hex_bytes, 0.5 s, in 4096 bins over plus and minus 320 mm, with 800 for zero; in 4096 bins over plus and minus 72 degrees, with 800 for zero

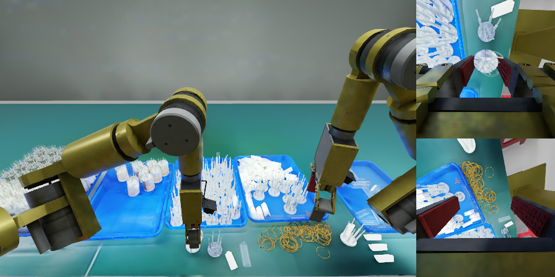R 256 392 329, 0 100 0, -33 0 -94, 83. L -35 472 302, 0 100 0, 4 0 -100, 40. Base. Camera 543, 0 52 85, 100 0 0

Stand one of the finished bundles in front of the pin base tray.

8008008008008008000007FA7E986780980B7F6525800800800
